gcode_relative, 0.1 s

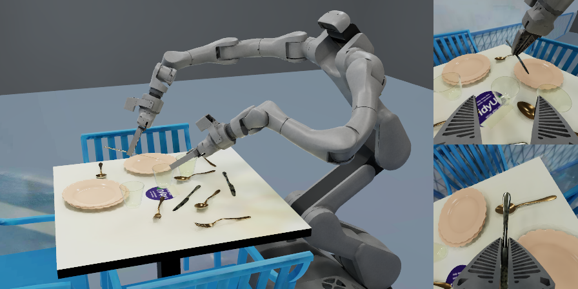R 736 -268 100, 47 13 -87, -26 -93 -28, 11. L 584 -70 119, 59 -56 -57, -69 -72 0, 119. Camera 1053 1629 822, -32 -88 -34, -94 34 0

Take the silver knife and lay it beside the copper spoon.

T1 G91 G1 X4.7 Y-7.0 Z-1.8 A1.9 B-0.6 C-6.9 S0.0
T2 G91 G1 X0.0 Y0.0 Z0.0 A0.0 B0.0 C0.0 S120.0
